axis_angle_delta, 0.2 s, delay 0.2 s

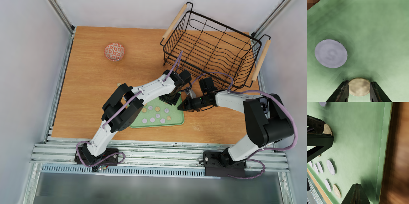R 250 -95 13, -9 74 -67, 7 -67 -74, 0. L 288 -28 15, -1 0 -100, -43 -90 0, 23. Camera 16 48 823, 31 0 -95, 3 -100 1

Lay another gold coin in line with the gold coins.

right position: -0.1 -0.6 -0.9; rotation: -0.98 0.00 -0.19 2.7
left position: -0.1 0.5 4.1; rotation: 0.72 -0.01 -0.69 0.7; gripper: 1.5
